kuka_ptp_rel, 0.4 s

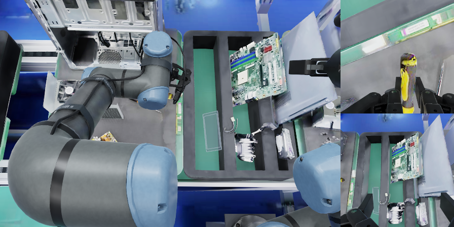R joints -73 -54 -111 -77 83 15, 373 -288 435, 48 1 -88, 0 -100 -2, 88. L joints -95 -107 -118 -45 90 107, 490 53 44, 0 -1 -100, -92 39 0, 21. Camera 73 22 985, 34 0 -94, 0 -100 0

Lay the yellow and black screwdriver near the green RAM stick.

L: PTP_REL {A1 -0.40, A2 2.52, A3 -2.81, A4 0.29, A5 -0.02, A6 5.77}
L: GRIP(0.3)
